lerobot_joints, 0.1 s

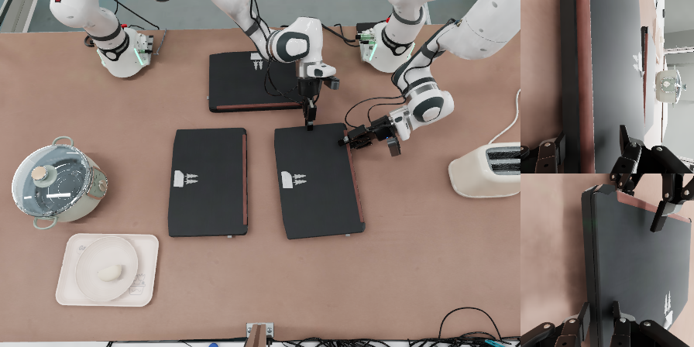R joints 82 56 -9 -77 -53 134 23, 311 192 47, 71 6 -70, 70 5 71, 29. L joints 12 26 -15 -149 -102 124 88, 387 308 39, 23 -87 -44, 5 -44 90, 58. Camera 854 30 1052, -34 -1 -94, 1 100 -2
{"right_j1.pos": 82.4, "right_j2.pos": 56.4, "right_j3.pos": -8.7, "right_j4.pos": -77.4, "right_j5.pos": -52.6, "right_j6.pos": 133.8, "right_j7.pos": 22.6, "right_grip.pos": 33, "left_j1.pos": 11.8, "left_j2.pos": 26.1, "left_j3.pos": -14.8, "left_j4.pos": -149.1, "left_j5.pos": -101.7, "left_j6.pos": 124.3, "left_j7.pos": 88.1, "left_grip.pos": 65}

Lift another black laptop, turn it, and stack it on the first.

{"right_j1.pos": 82.5, "right_j2.pos": 56.5, "right_j3.pos": -8.7, "right_j4.pos": -77.3, "right_j5.pos": -52.5, "right_j6.pos": 133.7, "right_j7.pos": 22.6, "right_grip.pos": 0, "left_j1.pos": 10.9, "left_j2.pos": 27.2, "left_j3.pos": -15.6, "left_j4.pos": -148.0, "left_j5.pos": -102.4, "left_j6.pos": 125.5, "left_j7.pos": 88.7, "left_grip.pos": 19}
